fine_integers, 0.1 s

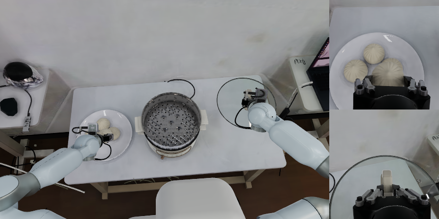R 607 -405 309, 69 -18 -71, -25 -97 0, 20. L 554 314 118, 50 -5 -86, -8 -100 1, 68. Camera 0 18 1390, 47 -2 -88, -8 -100 -2
60679,-40470,30879,27928,-3491,11576,2047,55352,31375,11797,30041,-1148,8140,6800

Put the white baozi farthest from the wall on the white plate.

60679,-40475,30880,27927,-3492,11576,0,54506,33530,8605,30125,-1082,8060,5676
